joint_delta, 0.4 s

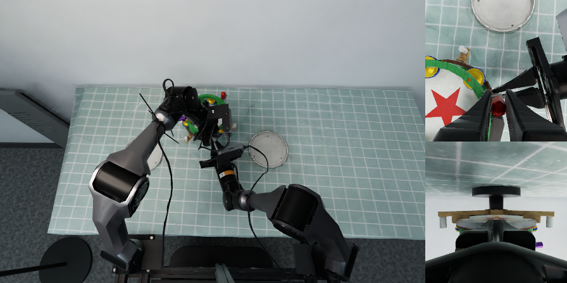R joints 60 128 -55 50 -62 -17, 360 50 68, 92 30 -24, -31 95 0, 8. L joints -25 113 -95 -25 68 72, 369 47 141, 1 -39 -92, -100 -4 0, 16. Camera 36 50 851, 39 1 -92, 2 -100 0

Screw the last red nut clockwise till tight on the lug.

R503501500503497500516 L502502495500505506512
